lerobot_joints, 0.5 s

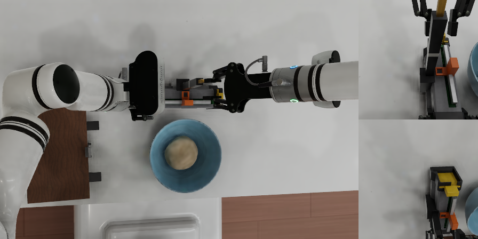R joints 48 100 55 55 -88 60 107, 357 -20 133, -1 59 -81, -100 -4 -1, 26. L joints -46 -103 139 35 -113 -50 97, 342 82 45, 1 -54 -84, -100 -2 0, 44. Camera 303 205 854, 0 -22 -98, 1 -98 22
{"right_j1.pos": 48.4, "right_j2.pos": 99.5, "right_j3.pos": 55.4, "right_j4.pos": 54.7, "right_j5.pos": -87.9, "right_j6.pos": 60.2, "right_j7.pos": 107.5, "right_grip.pos": 44, "left_j1.pos": -45.6, "left_j2.pos": -102.6, "left_j3.pos": 139.1, "left_j4.pos": 35.2, "left_j5.pos": -112.6, "left_j6.pos": -50.3, "left_j7.pos": 96.6, "left_grip.pos": 75}

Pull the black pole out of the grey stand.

{"right_j1.pos": 51.5, "right_j2.pos": 105.6, "right_j3.pos": 58.3, "right_j4.pos": 40.5, "right_j5.pos": -84.4, "right_j6.pos": 59.8, "right_j7.pos": 97.5, "right_grip.pos": 45, "left_j1.pos": -45.6, "left_j2.pos": -102.6, "left_j3.pos": 139.1, "left_j4.pos": 35.2, "left_j5.pos": -112.6, "left_j6.pos": -50.3, "left_j7.pos": 96.6, "left_grip.pos": 0}
